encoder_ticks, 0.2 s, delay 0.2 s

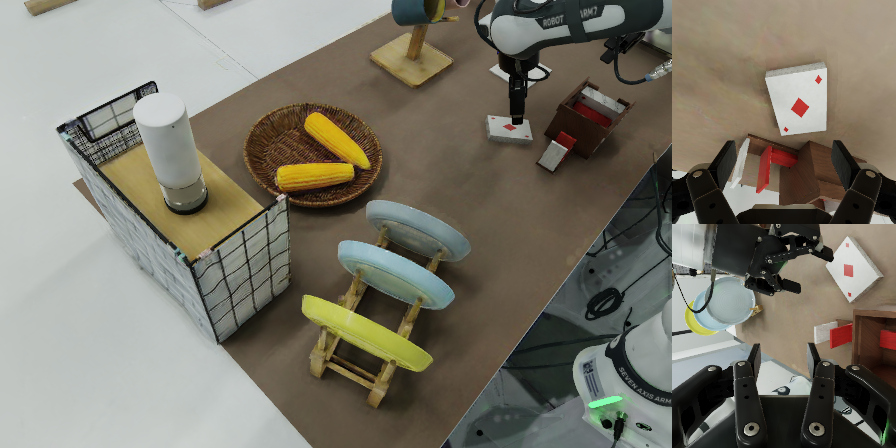R joints 27 -21 5 -146 78 139 -17, 379 -1 225, 11 81 -57, -7 -56 -82, 47. L joints -29 11 3 -114 -20 112 -43, 460 102 83, -31 -17 -93, 48 -88 0, 88. Camera 246 960 732, 35 -45 -82, -72 -69 7
2358,1814,2100,383,2939,3626,1859,47,1723,2179,2077,748,1825,3323,1557,88

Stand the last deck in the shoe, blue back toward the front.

2359,1813,2100,382,2939,3626,1860,46,1727,2215,2085,777,1811,3350,1501,88
